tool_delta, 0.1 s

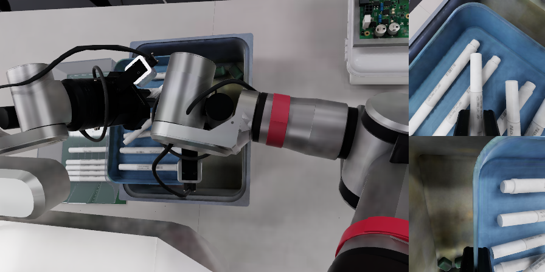R -210 701 120, -23 97 0, -97 -23 2, 2. L -310 693 188, 34 90 26, 60 0 -80, 12. Camera 856, -26 96 15, 97 26 0

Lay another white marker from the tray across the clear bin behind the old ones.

R500500500500500500498 L500500500500500500494
